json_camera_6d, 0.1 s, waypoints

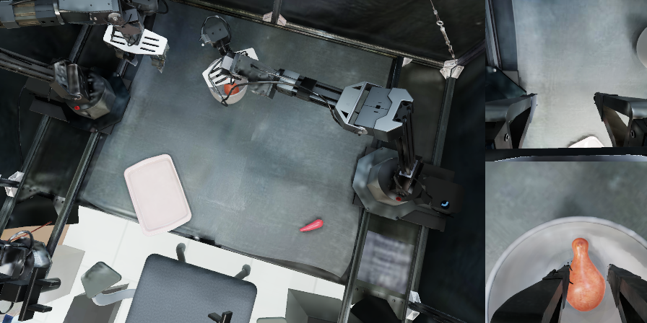R -47 -265 930, -21 -22 95, 88 -46 9, 24. L -256 -261 856, 4 19 98, 96 25 -9, 66. Camera 960, 0 -19 -98
{"right": {"position": [-0.047, -0.265, 0.930], "rotation": [-0.423, -0.858, -0.291, 0.882, -0.464, 0.087], "gripper": 0.024}, "left": {"position": [-0.256, -0.261, 0.856], "rotation": [0.261, -0.950, 0.172, 0.964, 0.248, -0.092], "gripper": 0.066}}

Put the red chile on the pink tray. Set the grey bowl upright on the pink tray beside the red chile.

{"right": {"position": [0.013, -0.167, 0.860], "rotation": [-0.557, -0.782, -0.279, 0.792, -0.602, 0.105], "gripper": 0.033}, "left": {"position": [-0.196, -0.261, 0.856], "rotation": [0.257, -0.950, 0.177, 0.966, 0.245, -0.087], "gripper": 0.066}}
